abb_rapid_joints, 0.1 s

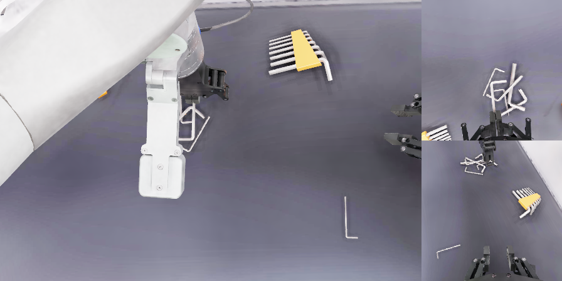R joints 44 58 -57 -90 33 23 51, 452 -189 99, 23 64 -73, 95 -32 2, 27. L joints -86 10 111 -50 13 -49 -57, 512 54 45, 0 -5 -100, 8 100 -5, 1. Camera 287 4 720, 24 4 -97, -1 -100 -4
T_ROB_R: MoveAbsJ [44.2,58.2,-56.9,-90.1,32.5,23.0,50.9], vmax, fine, tool0;
T_ROB_R: g_MoveTo 26.7;
T_ROB_L: MoveAbsJ [-86.4,9.6,111.5,-50.2,12.6,-49.3,-57.3], vmax, fine, tool0;
T_ROB_L: g_MoveTo 1.1;

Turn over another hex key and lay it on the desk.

T_ROB_R: MoveAbsJ [44.2,57.5,-57.6,-87.5,30.3,12.7,54.6], vmax, fine, tool0;
T_ROB_R: g_MoveTo 20.0;
T_ROB_L: MoveAbsJ [-86.4,17.4,109.1,-57.3,14.7,-47.6,-50.1], vmax, fine, tool0;
T_ROB_L: g_MoveTo 0.0;
